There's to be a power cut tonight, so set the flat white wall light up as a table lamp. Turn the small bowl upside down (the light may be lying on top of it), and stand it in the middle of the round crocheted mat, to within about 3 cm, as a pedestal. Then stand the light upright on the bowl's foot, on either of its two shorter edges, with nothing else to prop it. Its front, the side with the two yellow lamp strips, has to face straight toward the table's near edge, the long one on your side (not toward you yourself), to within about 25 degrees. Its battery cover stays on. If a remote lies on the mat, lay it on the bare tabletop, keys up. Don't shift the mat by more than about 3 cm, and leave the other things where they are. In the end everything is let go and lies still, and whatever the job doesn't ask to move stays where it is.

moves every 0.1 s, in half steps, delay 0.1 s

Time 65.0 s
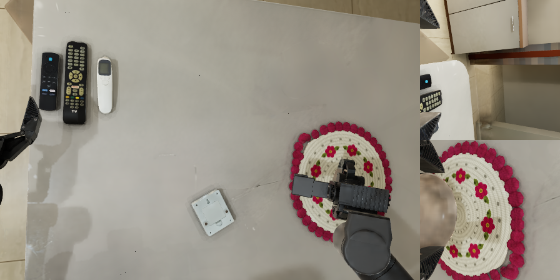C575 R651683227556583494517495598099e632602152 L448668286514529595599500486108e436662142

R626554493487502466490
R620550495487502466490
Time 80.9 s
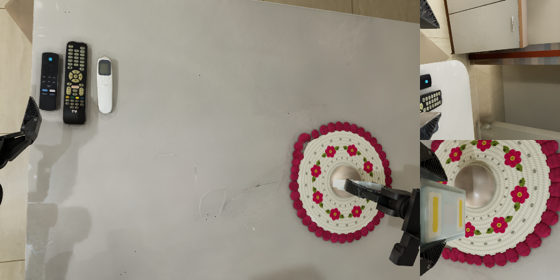C575 R658680228503597524401500512081e634588149 L448668286514529595599500486108e436662142

R568522495501482497490
R544518492497490499490
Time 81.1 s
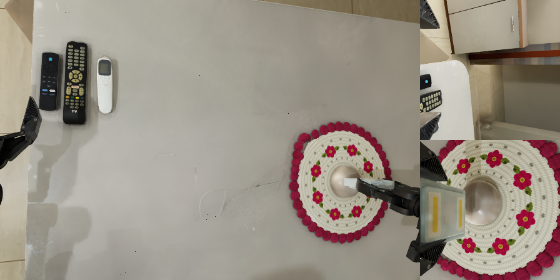C575 R669682228501597526400501502081e634590151 L448668286514529595599500486108e436662142

R519508500
R504504501
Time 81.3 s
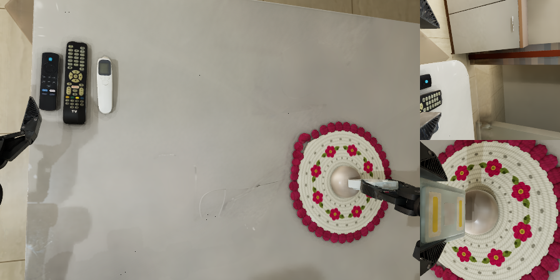C575 R672683228501597525400501500081e633590152 L448668286514529595599500486108e436662142

hold
hold
